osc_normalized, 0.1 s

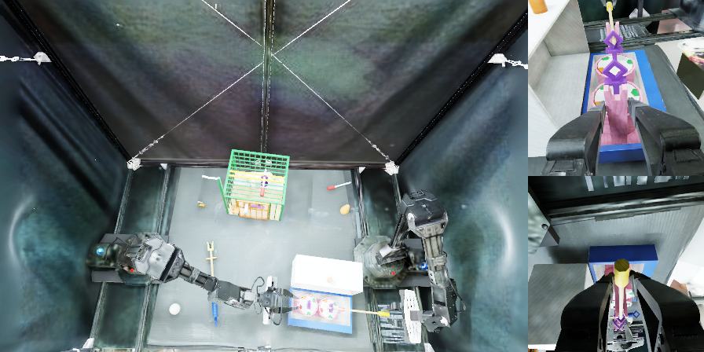R -191 -423 121, 4 43 -90, -100 9 0, 13. L -159 -122 101, -10 -97 -23, -99 11 -1, 22. Camera -216 10 1234, 44 -1 -90, 1 -100 2

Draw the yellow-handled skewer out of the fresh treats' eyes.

[-0.002, -0.039, -0.001, 0.001, 0.000, 0.008, 1.00, 0.000, 0.000, 0.000, 0.000, 0.000, 0.000, 1.00]
